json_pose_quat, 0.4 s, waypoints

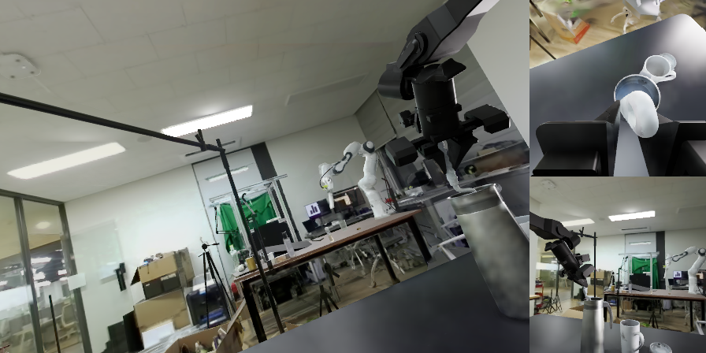R 528 28 289, 61 -17 -77, -30 -95 -3, 11. Camera 19 386 292, 98 -3 20, 4 -94 -34
{"arm": {"position": [0.528, 0.028, 0.289], "rotation": [0.040, 0.930, -0.150, 0.333], "gripper": 0.011}}

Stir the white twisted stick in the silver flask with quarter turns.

{"arm": {"position": [0.536, 0.020, 0.289], "rotation": [0.061, 0.898, -0.289, 0.325], "gripper": 0.000}}
